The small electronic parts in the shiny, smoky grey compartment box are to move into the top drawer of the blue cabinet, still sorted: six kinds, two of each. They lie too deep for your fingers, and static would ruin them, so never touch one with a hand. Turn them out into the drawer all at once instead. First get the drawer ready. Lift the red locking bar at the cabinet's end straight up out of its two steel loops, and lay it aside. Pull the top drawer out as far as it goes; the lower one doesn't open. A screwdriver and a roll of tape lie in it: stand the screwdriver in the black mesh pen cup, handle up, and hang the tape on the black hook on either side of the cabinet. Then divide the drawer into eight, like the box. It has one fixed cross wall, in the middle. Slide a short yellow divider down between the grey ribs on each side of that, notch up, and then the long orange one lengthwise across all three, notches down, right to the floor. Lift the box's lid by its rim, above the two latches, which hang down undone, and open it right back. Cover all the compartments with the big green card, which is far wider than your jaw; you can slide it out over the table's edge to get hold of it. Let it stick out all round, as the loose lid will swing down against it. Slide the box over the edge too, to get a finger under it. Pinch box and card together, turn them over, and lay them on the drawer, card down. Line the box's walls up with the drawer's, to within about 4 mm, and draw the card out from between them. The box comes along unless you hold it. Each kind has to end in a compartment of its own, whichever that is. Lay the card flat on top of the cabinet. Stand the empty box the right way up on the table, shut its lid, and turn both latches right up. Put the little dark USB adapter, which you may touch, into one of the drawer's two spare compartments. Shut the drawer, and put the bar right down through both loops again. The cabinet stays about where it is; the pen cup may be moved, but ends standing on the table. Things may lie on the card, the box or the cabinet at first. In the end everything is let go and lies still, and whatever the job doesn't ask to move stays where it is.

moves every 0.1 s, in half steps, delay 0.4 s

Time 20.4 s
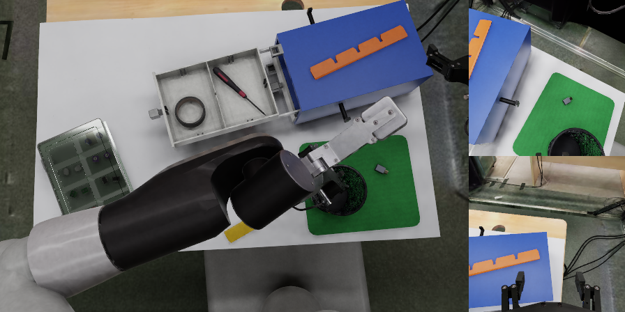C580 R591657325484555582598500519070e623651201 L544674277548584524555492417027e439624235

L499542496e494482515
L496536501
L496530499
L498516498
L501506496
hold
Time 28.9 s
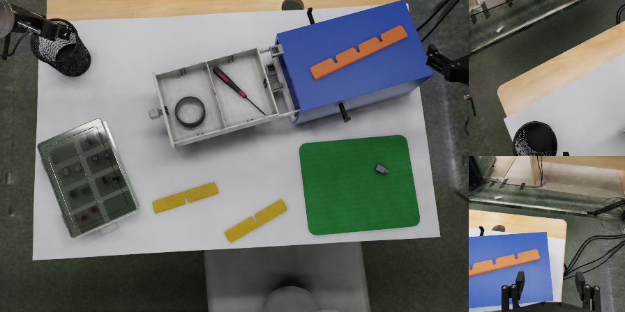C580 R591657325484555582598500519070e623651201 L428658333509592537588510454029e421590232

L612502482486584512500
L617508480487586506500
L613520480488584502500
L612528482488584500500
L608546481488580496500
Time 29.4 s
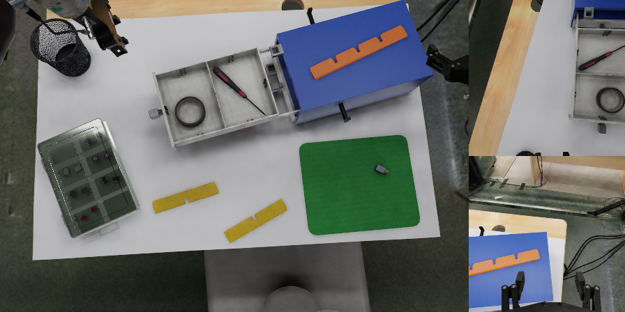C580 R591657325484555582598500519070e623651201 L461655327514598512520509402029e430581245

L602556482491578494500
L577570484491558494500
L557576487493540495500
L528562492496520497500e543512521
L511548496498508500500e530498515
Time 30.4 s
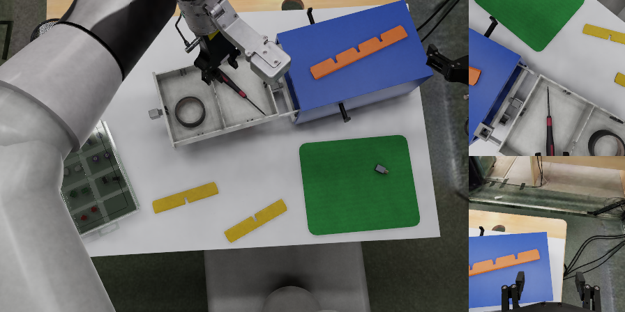C580 R591657325484555582598500519070e623651201 L498676320518597483431500428029e455586264

hold
L500518500
L502534500500498500500
L501546496
L500548498500498502500
L500538498e517504507
L501526496e515496506
L494508501
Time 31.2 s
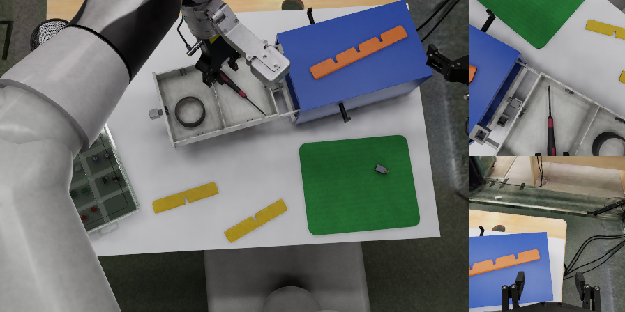C580 R591657325484555582598500519070e623651201 L498682321518597484431501427029e457588265

hold
hold
hold
L500500502500500500471
L500500500500500500471
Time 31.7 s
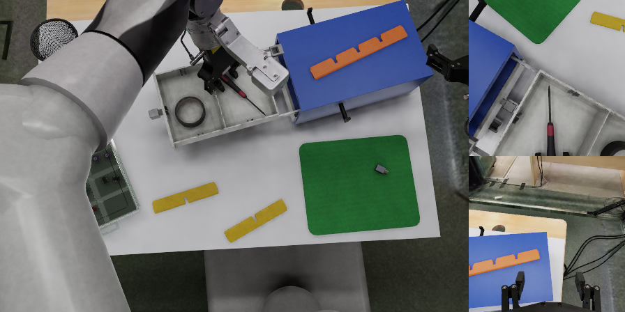C580 R591657325484555582598500519070e623651201 L498688320517597484432500427029e459590266

L500500498500500500484
L500500498500500500489
L498500500500498500489
L498500500500498500489
hold
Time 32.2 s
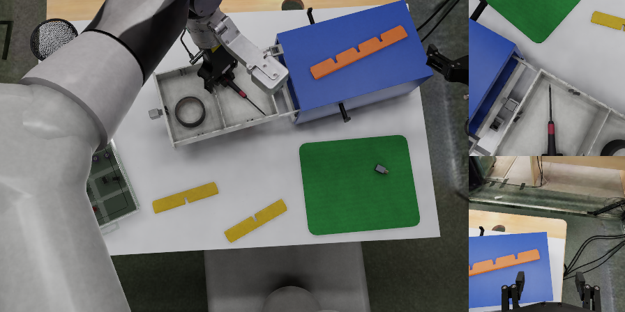C580 R591657325484555582598500519070e623651201 L499688321517597484432500427012e459590266

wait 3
L500478500
L500454500
L495414505502502500490
L489388506506502503490
L461380518517502509490
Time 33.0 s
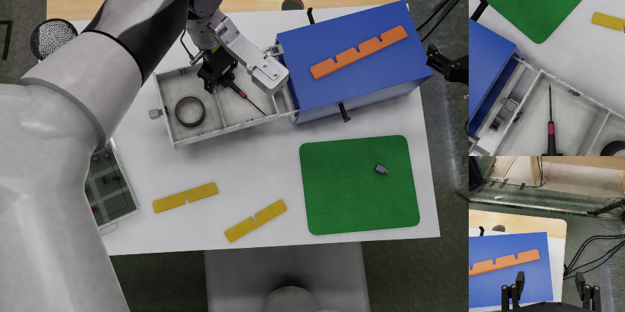C580 R591657325484555582598500519070e623651201 L498687320517597484432500426012e458587265

L436386522524506514490
L407404526531506521490e447410453
L392422527537506524490e446418445
L378438529540508529490
L376450529542508531490
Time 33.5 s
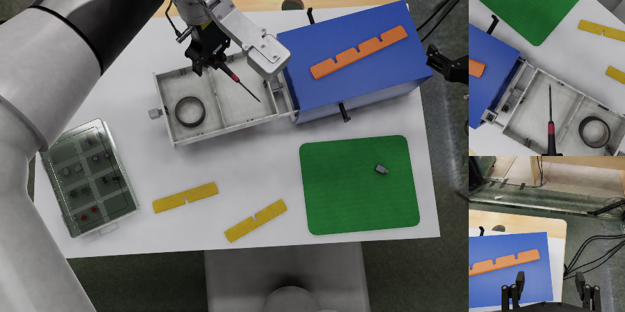C580 R591657325484555582598500519070e623651201 L491662323511599493430502428012e449573260

L375466524539508533490
L375474524539508533490
L375486524537508532490e441530440
L373496524537506532490e442550442
L377514521536504530490
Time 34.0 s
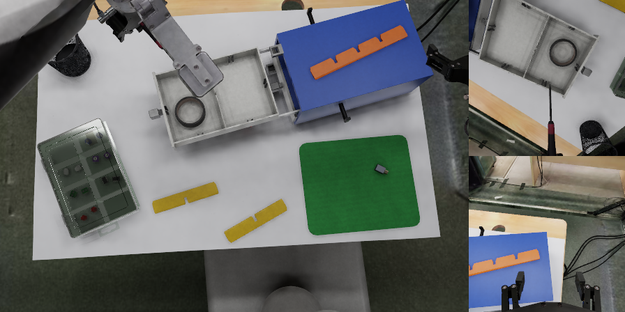C580 R591657325484555582598500519070e623651201 L463648330487596526424507435012e436560247

L379524519533504532490
L401536512526504528490e476556476
L420546507519502523490e482562485
L449548502510498512490
L474544498503498505490
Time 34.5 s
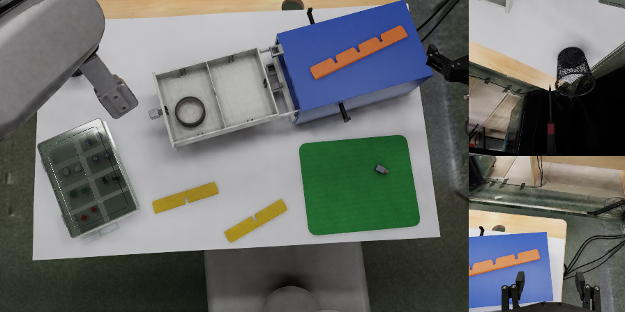C580 R591657325484555582598500519070e623651201 L429644339463570560418505443012e424566234

L493520503
L498510500
hold
hold
hold
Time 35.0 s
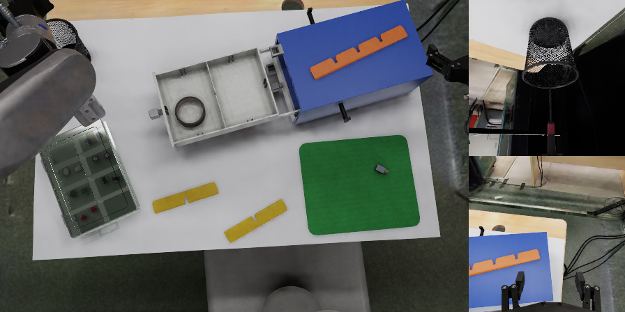C580 R591657325484555582598500519070e623651201 L414653341454556569417500444012e421576232

hold
L500520502
L497542504
L498564500
L500574498e510544516
L501574496e508548513
L501572494
L501558496
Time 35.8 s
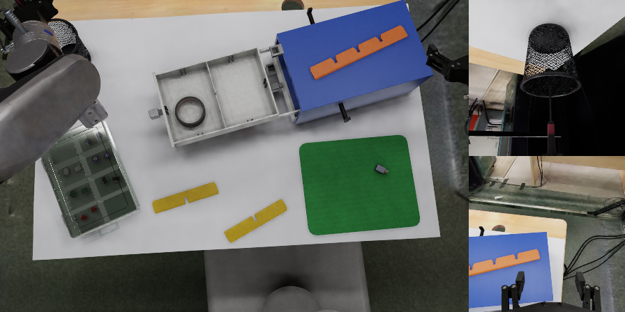C580 R591657325484555582598500519070e623651201 L414660342454555570417501445012e422579235

L502548498
L500536500
L502528500
L502514500
L502504500
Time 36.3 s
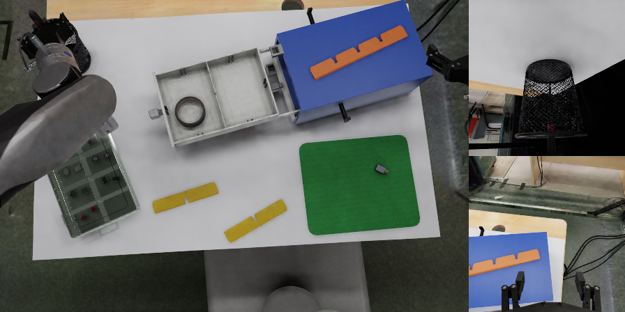C580 R591657325484555582598500519070e623651201 L414675342454556569417500445012e425587239

hold
hold
L500500500502500500525
L500500500502500500525
L500502498500500500519
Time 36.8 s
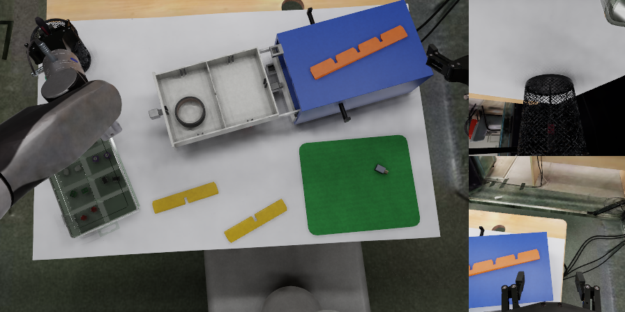C580 R591657325484555582598500519070e623651201 L414680342454556569417500445012e426590240

hold
hold
hold
hold
hold
hold
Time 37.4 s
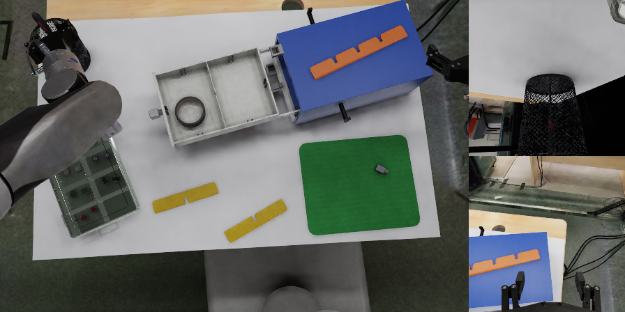C580 R591657325484555582598500519070e623651202 L414679342454555569417500445035e426590240

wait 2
R476504496496494497500 L506484491
R453508492493488493500 L511470482
R421510487491478491500 L516460476
R399514484488472488500 L519458473
R393514485488472488500 L514466478
R395510487490472488500 L508476485
R391514485490466484500 L503488492
R379516485490462484500 L502494498
R373514486490460486500 L500498500
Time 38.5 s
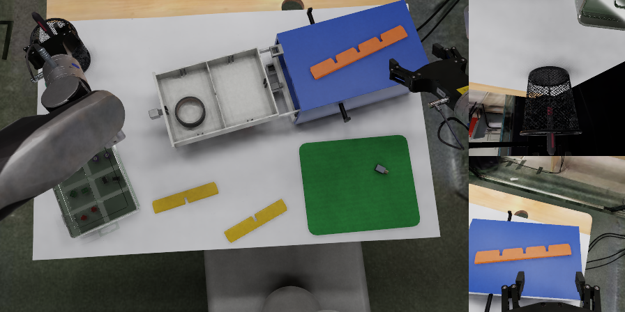C580 R573661321475564573594496535070e623651211 L418672336454555569417500444035e423586235

R372514488492460487500e479450618
R372512488494460489500
R369512485493460493500
R365512482493460495500
R365514482493458495500e432426598
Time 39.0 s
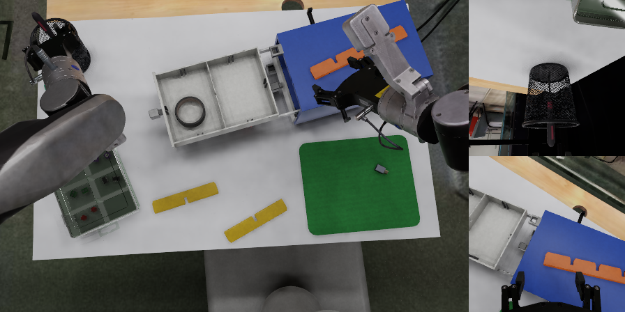C580 R538667314460576551574493567070e626640239 L419670335454555569417500444035e421584234

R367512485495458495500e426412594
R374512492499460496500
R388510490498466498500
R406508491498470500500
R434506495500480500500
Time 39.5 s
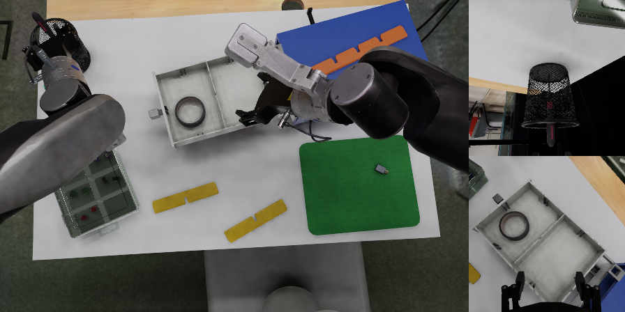C580 R506672308449581529547498588070e613628260 L419670335454555569417500445035e421584234

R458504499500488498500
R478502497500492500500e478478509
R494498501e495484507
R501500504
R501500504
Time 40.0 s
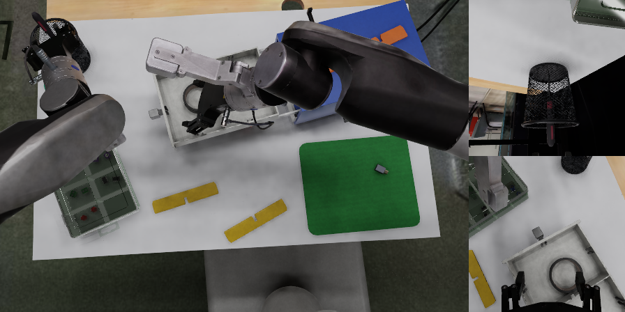C580 R482675304444582512521501598070e595614271 L419670335454555569417500445035e421584234

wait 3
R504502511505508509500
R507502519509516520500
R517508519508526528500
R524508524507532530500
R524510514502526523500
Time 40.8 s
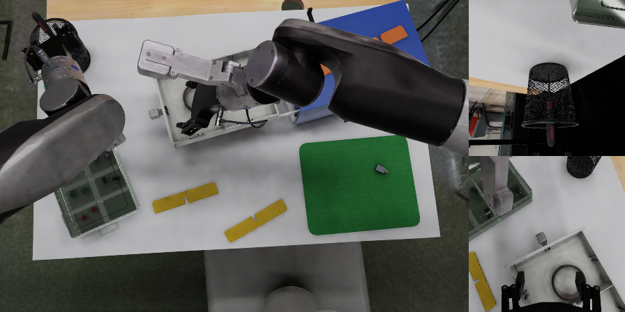C580 R481675306442580515522498598070e595615271 L419670335454555569417500445035e421584234

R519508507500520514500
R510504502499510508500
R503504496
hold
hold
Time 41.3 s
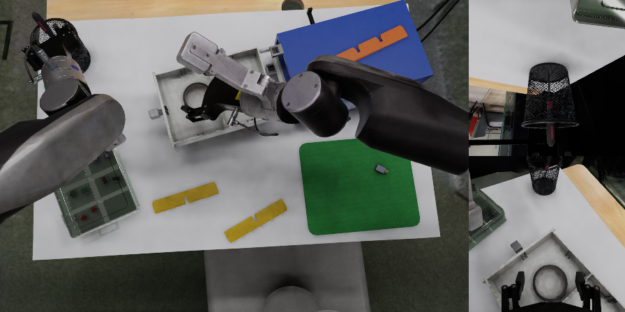C580 R485675312432566533543498590070e604625265 L419670335454555569417500445035e421584234

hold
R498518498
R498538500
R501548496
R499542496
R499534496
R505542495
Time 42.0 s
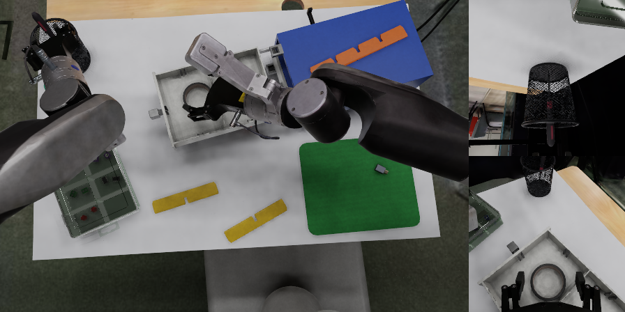C580 R485679312431564535545500589070e605628263 L419670335454555569417500445035e421584234

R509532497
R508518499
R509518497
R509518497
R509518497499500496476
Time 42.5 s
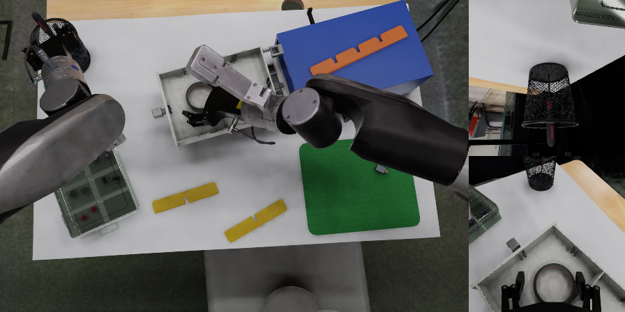C580 R484684312430563535544500590070e604629261 L419670335454555569417500445035e421584234

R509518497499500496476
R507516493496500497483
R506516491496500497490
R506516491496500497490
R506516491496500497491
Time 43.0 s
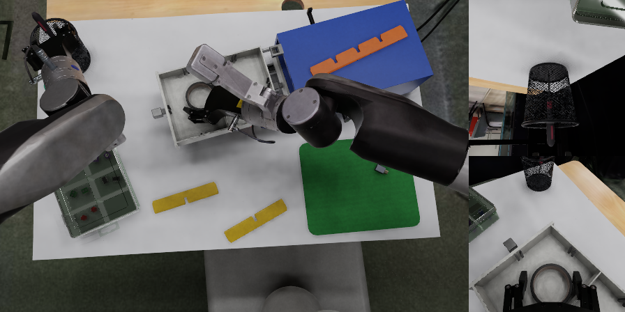C580 R484684313431563536545499589059e603629261 L419670335454555569417500445035e421584234

R506516491
R506516491
R506516491
R506516491
R506516491
R506516491
R506516491
R506516491
R496516487
R486514486
R480514483
R480514483
R485514481
R498514489
R501514492498498498514
